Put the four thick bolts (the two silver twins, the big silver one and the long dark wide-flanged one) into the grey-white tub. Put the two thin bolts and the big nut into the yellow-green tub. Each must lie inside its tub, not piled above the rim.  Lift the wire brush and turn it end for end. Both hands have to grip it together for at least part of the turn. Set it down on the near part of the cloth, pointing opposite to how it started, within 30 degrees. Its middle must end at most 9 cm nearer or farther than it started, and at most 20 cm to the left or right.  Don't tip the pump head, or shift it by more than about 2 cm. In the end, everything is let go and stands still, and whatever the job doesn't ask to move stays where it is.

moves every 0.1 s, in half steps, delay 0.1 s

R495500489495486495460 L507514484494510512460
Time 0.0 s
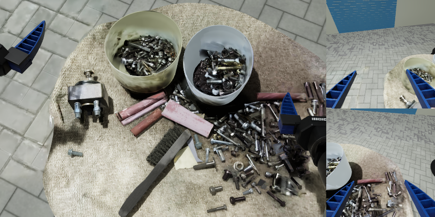C569 R571659315508555583600497492102e570655204 L439635345545526586589498454102e414658235

R491502479487472489460 L511530469489520523460
R501500475486470485460e592454490 L513536464488524527460e424464490
R499496476489470486460e600444488 L514536464486522528460e418456490
R500500473486468485461 L512540462486522528467
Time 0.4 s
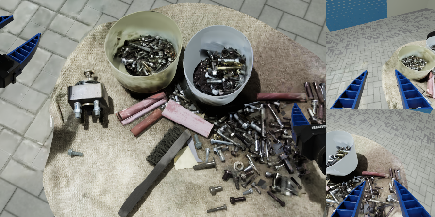C569 R569659311496561579599491512049e581650203 L441640339551539577582507443048e405654235

R500502473486468485477 L516538462486524528484
R501500477486470485492e572436500 L514536462486524528500e433446505
R499500478486470485500e574424502 L514534462488524527500e428436506
R499500476486468483500 L512540460486524528500
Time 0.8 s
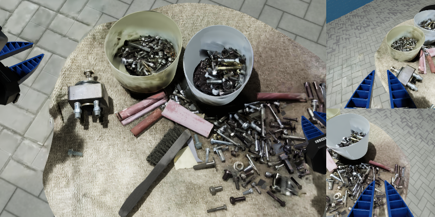C569 R567660306484570570592484537019e595638203 L445648331553557563568516429024e392645236

R497500476486468485500 L514538462486524528500
R497500476487468487500e548430512 L514534464486524528500e452436525
R495500477487468487500e550420511 L514534462488524527500e451424527
R501502475486468485500 L510538461486524528500
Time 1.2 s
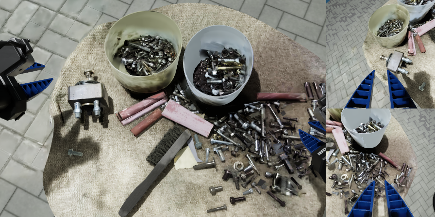C569 R565660300476578557578481560019e605626205 L448655324550572548551520417024e383633241

R497500476487468487500 L514536460486524528500
R495500479487470487500e526436525 L514534464488524527500e478430548
R495500479487468487500e525428527 L514534464488524527500e479420552
R499500476486468485500 L510536461486524528500
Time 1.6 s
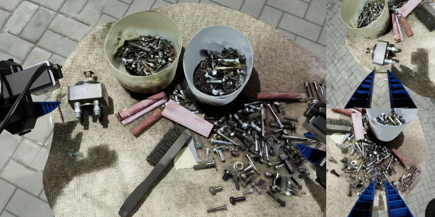C569 R563660294471586542559481578019e611614209 L450663316541585532532520407024e378621249

R497500476486470485500 L512534462486524528500
R493498477487468487500e506454536 L513532464488524527500e515456566
R493498477487468487500e506450536 L515530466488524527500e521460567
R497500478488468484500 L511532465488524527500
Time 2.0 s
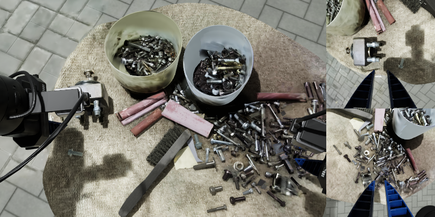C569 R562661289472592526537486592019e613605216 L453670308527595517512514402024e379612261

R493500479489470488500 L513530466489522525500
R493498489492482494500 L512518481493514514500
R494498491492484494500e499466523 L509514486494512512500e520478536
R493498489492482494500e501460522 L504516483493512514500e521466538
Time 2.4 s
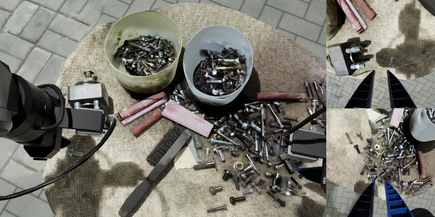C569 R561661285476596514519491598019e612602222 L455675302514599508498508400024e386612271

R502498489494484491500 L504514483493512514500
R498498490495486495500 L506512488494510512500
R495500495498492498500 L505508493497506507500
R497500497497492497500e500468508 L503504493499504504500
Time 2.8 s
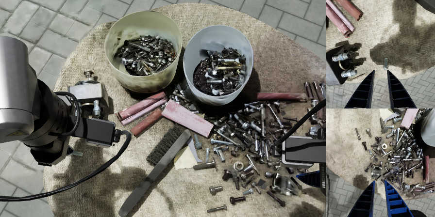C569 R561661282479597507508494600018e612596227 L456678299506600503489503401024e390607278

R496500493495488495500e499462513 L502506491497504507500e512478516
R503498493496488493500 L502508491495506507500e515476521
R498498492495488495500 L501508494497506507500
R496500491495488495500 L502508491497506507500
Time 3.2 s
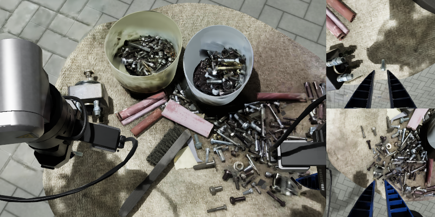C569 R560661281482598503500497600018e611593229 L456680297502600500486501401024e392605281

R497500497498494498500e498480509 L503504493
Re500480502 Le503486505
R504498501 Le500484502
hold
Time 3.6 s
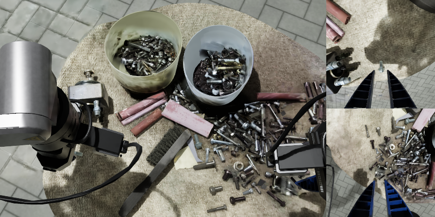C569 R560661280482598500496499600018e611591230 L457680296500600499484499401024e394604282

hold
hold
L500520500
L500540500
L499542496
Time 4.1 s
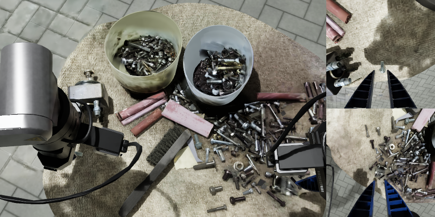C569 R560661280483598500496499600018e611591230 L457683297500600500484500401024e394604282

L499534496e506490507
L502526498e506480509
L496520501
L498512502500500500475
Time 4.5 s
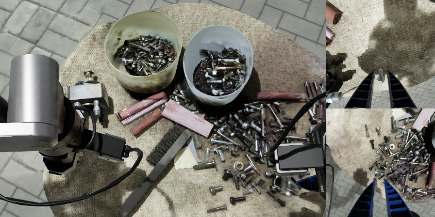C569 R560661280483598500496499600018e611591230 L457689296500600499484499401024e395604283

L500504500500500500475
L500502498500500500489
L500502498500500500493
L500502498500500500493
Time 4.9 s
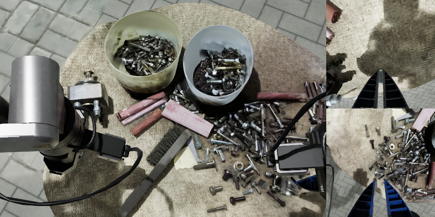C569 R560661280483598500496499600018e611591230 L457690297500600500484500401007e395604283

L500500498500500500493
L500480498
L500458498
L503450503e499448506
L503452503e501444506
L499472504
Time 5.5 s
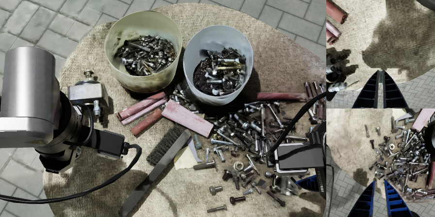C569 R560661280483598500496499600018e611591230 L457683296500600499485499401007e395599284

L498490502
hold
hold
hold
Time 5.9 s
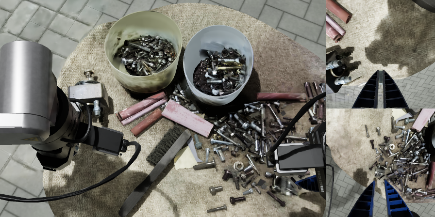C569 R560661280483598500496499600018e611591230 L457680296500600500485500401007e395595284

hold
L523486511502506500493
L546472524503510497493
L545474525505508497493
L542474523505506497493e534472523
L551468527505508497493e543464527
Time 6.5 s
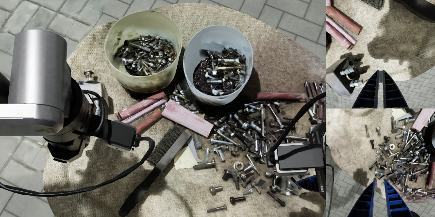C569 R560661280483598500496499600018e611591230 L464676300501600502479502402007e400594288

L557462534508510498493
L540476522504508499493
L540476522503508497493
L549470528505510497493e542464515
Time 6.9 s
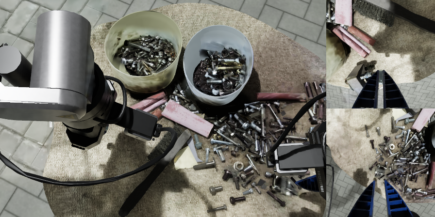C569 R560661280483598500496499600018e611591230 L473670305503600505474505404007e408589292

L560462532507510496493e551456517
L538474524506506499493
L540478522504508499493
L549474526506510499493
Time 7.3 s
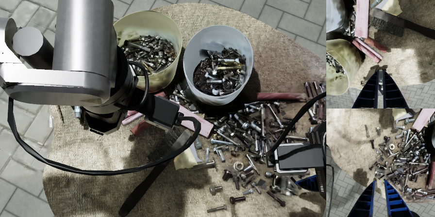C569 R560661280483598500496499600018e611591230 L483664311505600508467509406007e417583295

L560466532507510496493e551464509
L540476522503508497493e537460502
L541484526506508499493
L554488531506508499493
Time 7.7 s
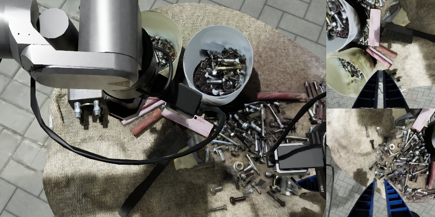C569 R560661280483598500496499600018e611591230 L492659315507599511462513408007e424579296

L567486532505510497493
L544488523503506497493
L544494523503508497493e541484499
L556498530506510499493e553484498
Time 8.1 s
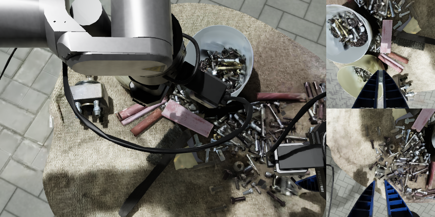C569 R560661280483598500496499600018e611591230 L503657321510599514457517411008e433579298

L563498535508510498493
L542500521503506497493
L542502523503506497493
L556504530505510497493
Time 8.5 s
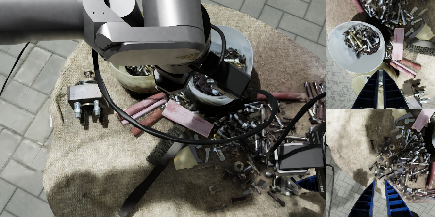C569 R560661280483598500496499600018e611591230 L513657327512598517452520415008e443578297

L562504529505510497493
L558518528505510497493
L558532528507512496493
L535526517504506499493
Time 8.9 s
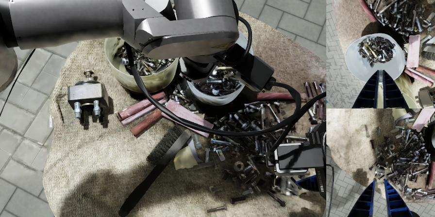C569 R560661280483598500496499600018e611591230 L525659333516597520446525420008e452582297

L521534512504506499493
L524546515505508497493
L523558509504508499493
L516556507504508499493
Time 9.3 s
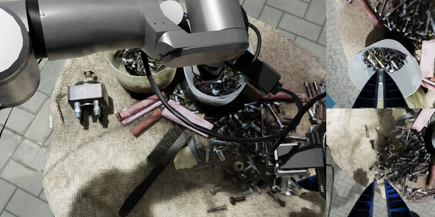C569 R560661280483598500496499600018e611591230 L531668336519596523442530424008e458588296

L509534502502506500514
L500512500500502500510
L500500500500500500506
hold
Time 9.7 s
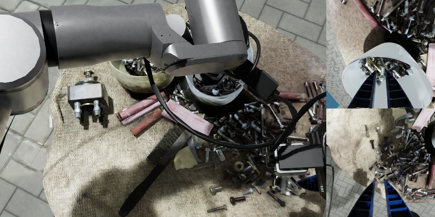C569 R560661280483598500496499600018e611591230 L532672337520595523440530426017e459591296

hold
hold
L494474493
L489448488
L491434488
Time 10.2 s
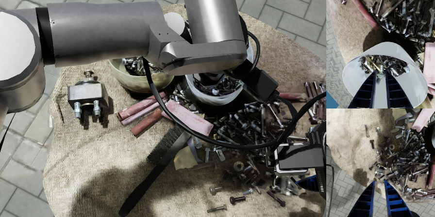C569 R560661280483598500496499600018e611591230 L531669336519595523440530426017e458589296

L491438486
L494464491
L500488498
hold
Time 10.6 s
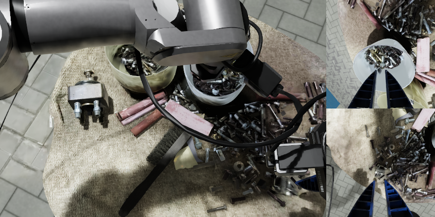C569 R560661280483598500496499600018e611591230 L530660334520595523440530426017e454583297

hold
hold
R473512506501498496500 L487478495498508502540
R448526514500496492500 L475456489499518504540
R451520509499492496500 L483462496500512502539
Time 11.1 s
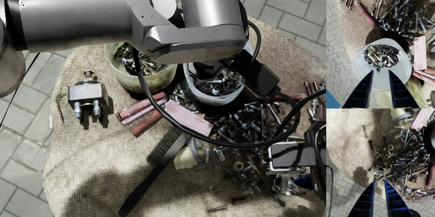C569 R557663281485599501497499600018e609592233 L528657332519596522436529429040e453582297

R453520509501494496500e477496544 L473472490499514504520
R446526514501496494500e468492556 L457470481497522507508
R436530514500492492500 L450464480499522504500
R461518511501494494500 L473480488498512502500
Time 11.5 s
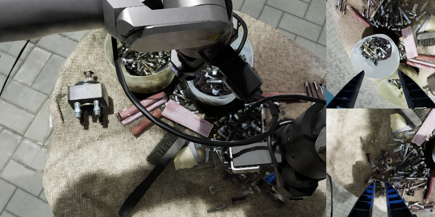C569 R546668283489599501494499600018e604594244 L521650330518597518426526437069e446577297

R462516506499494496500 L466492485499514504500
R456522514501498494500e461490546 L446494477499522506500e450480495
R445526512501496494500e453484554 L433494474497522507500e439478493
R456522512501494494500 L433498474497522507500
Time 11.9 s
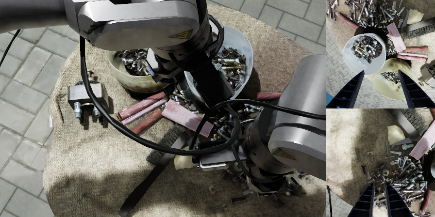C569 R537672286493600500491499600018e596595253 L512648325517597515418522448069e437574296

R458520512501494494500 L432500472497522507500
R459520511501496494500 L432502472497522507500
R475512506e471476525 L462500484498512502500
R480510504e474464520 L462504484498512502500
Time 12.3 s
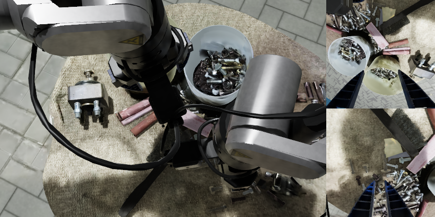C569 R528676287496600500488499599018e587595262 L498648320514598511410517461069e424572294

R482510510501498496500 L445504475499520504500e455486483
R473514508501498494500 L432506472497522507500e446484477
R481508506 L460502484499512504500
R486506503e478470513 L460506484499512504500
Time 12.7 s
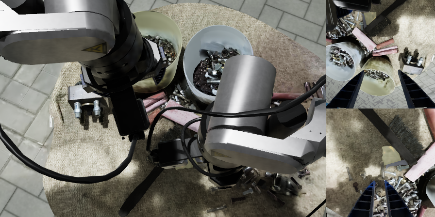C569 R525678289499600501487499599018e582592265 L488649316512599508405514472069e417571292

R487508505e474464514 L443510476499520506500
R488506509501496496500 L432514472497522507500
R491504504 L459510483498512502500
R496502499 L459510483499512504500
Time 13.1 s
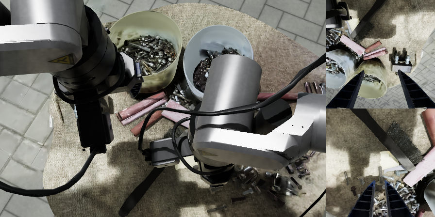C569 R522680290500600501486499599018e578587267 L477650311509599506402510485069e408571288

Re492474502 L446514477497520507500
Re490470502 L437516475497520507500
R505498505 L437518473497518507500
L434518472497520507500
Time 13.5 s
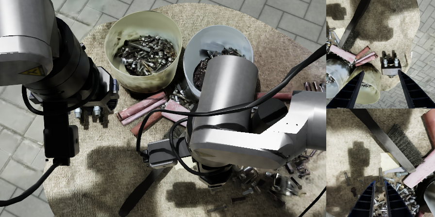C569 R522680290500600501486499599018e576585268 L467653307506600504400506498069e402571284

L452512478497516505500
L457510483499512504500
Re492482502 L457512483499514504500e476492475
Re492478502 L462512484499512504500
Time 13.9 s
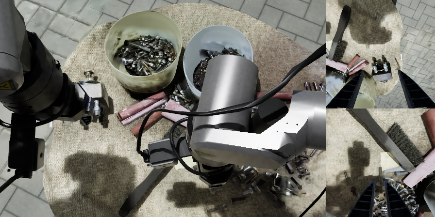C569 R522680289500600501486499599018e576584268 L457655302503600502401503510069e395571279

L470506486498510502500
L475506489498508502500
L477506491498506502500
L482506492
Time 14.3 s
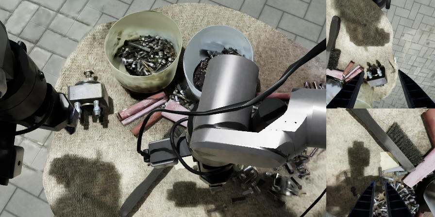C569 R522680290500600501486499599018e575582268 L451657300501600501401501517069e391570275

L488504494500504500500
L491504496
L489504496500504502500
Re494488501 L487504495
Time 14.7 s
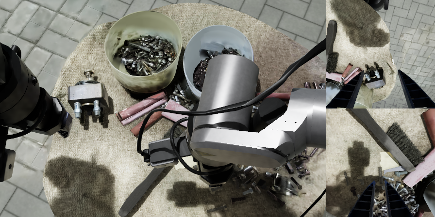C569 R522680290500600501486499599018e575581268 L449657299500600501402500519069e390571273

Re494488501 L486504493498504502500
L488504494
L495502497
hold
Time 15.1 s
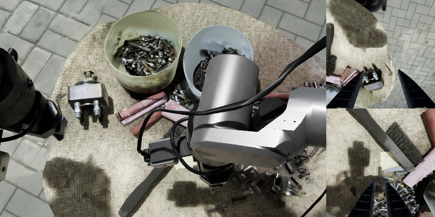C569 R522680290500600501486499599018e574580268 L447658298499600500402499521069e389571273

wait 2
R498516498500498500500
R498530498500494500500
R501532494500494500500
R501520496
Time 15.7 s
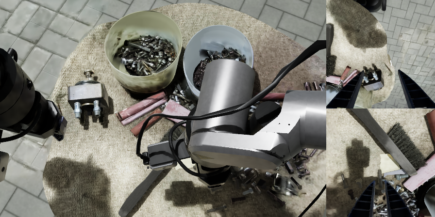C569 R521683290500600502483498599018e574582269 L447658298499600500402499521069e389571272

R501516494498498500500
R499516496
R502516498500498500500
R500514498
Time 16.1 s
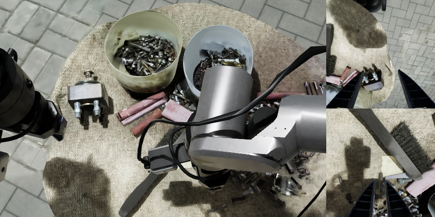C569 R521686290500600501481499598018e573584269 L447658298499600500402499521069e389571272

R500514498
R500516498
R502516498
R502510498
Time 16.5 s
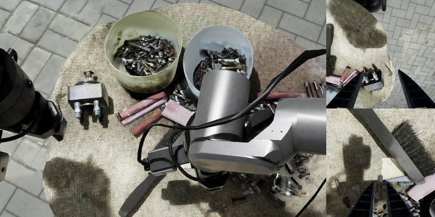C569 R521689290500600502481498598018e573585269 L447658298499600500402499521069e389571272

R502504498
hold
hold
hold
R500502498498500500482
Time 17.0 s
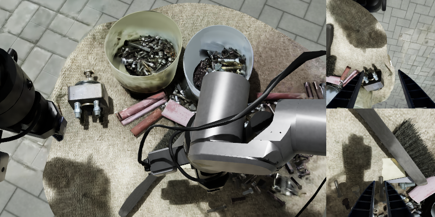C569 R521689289500600502481498598018e573586270 L447658298499600500402499521069e389571272

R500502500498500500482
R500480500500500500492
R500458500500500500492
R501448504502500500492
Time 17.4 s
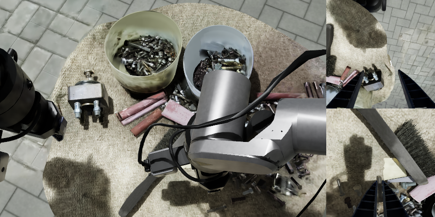C569 R521686289500600500481500598008e573584269 L447658298499600500402499521069e389571272

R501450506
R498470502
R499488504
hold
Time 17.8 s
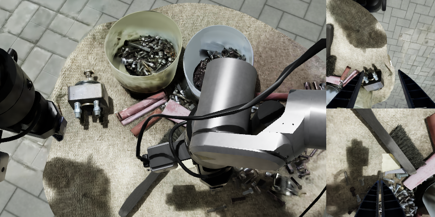C569 R521680289500600501481499598002e574580268 L447658298499600500402499521069e389571272

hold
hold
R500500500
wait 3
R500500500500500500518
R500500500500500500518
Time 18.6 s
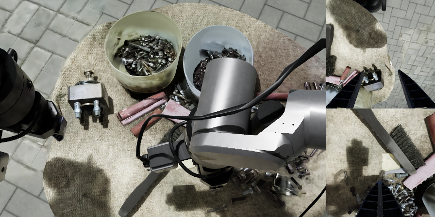C569 R521680289500600501481499598005e574580268 L447658298499600500402499521069e389571272

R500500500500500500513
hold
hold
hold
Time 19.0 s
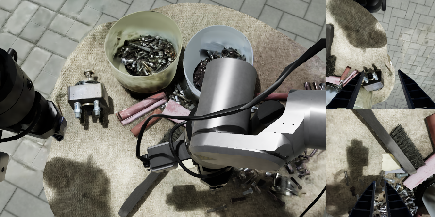C569 R521680289500600501481499598017e574580268 L447658298499600500402499521069e389571272

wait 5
R506500501500516500500
R512502499500532500500
R516504500500538500500
R516504498498538500500
R514510499498530500500
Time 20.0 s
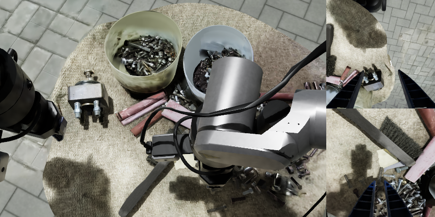C569 R523680289500600501503499600017e576580268 L447658298499600500402499521069e389571272

R512518499500522500500
R506534499500512500500
R504544499
R502540498
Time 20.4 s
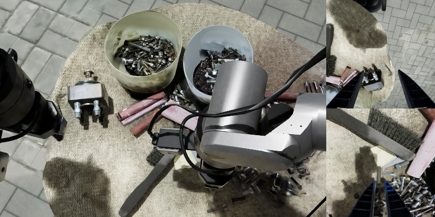C569 R525685290500600502516498599017e576582268 L447658298499600500402499521069e389571272

R501530496
R500516498500500500483
R500506498498500500483e504514499
R500502500500500500493e504512499
